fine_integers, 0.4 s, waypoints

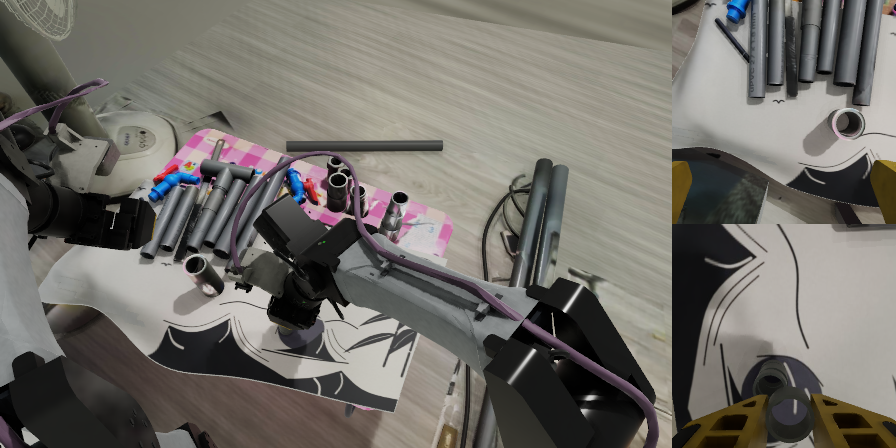R 246 141 79, 9 38 -92, 98 -18 2, 21. L 276 378 224, 46 1 -89, -2 -100 -1, 94. Camera -11 32 701, 56 7 -83, 12 -99 0
24644,14059,7882,-21986,-18396,-4641,2134,27574,37806,22355,-30404,304,-7482,9440

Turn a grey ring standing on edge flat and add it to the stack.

24032,14018,7378,-21965,-18339,-4468,1052,27569,37804,22366,-30406,301,-7487,9440
